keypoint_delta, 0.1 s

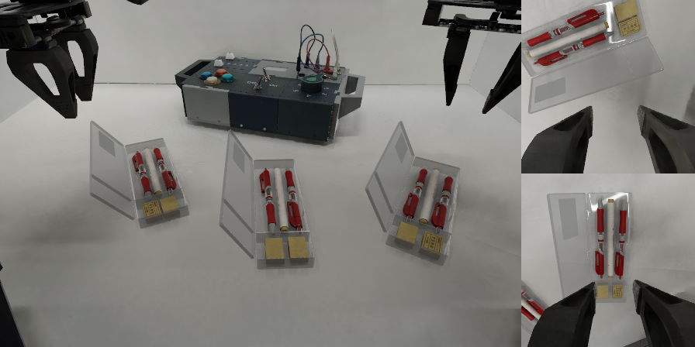R 255 151 360, 0 100 0, 86 0 -51, 34. L -221 139 349, 0 100 1, 4 1 -100, 39. Camera 312, 0 59 81, 100 0 0

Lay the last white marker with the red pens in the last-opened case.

done
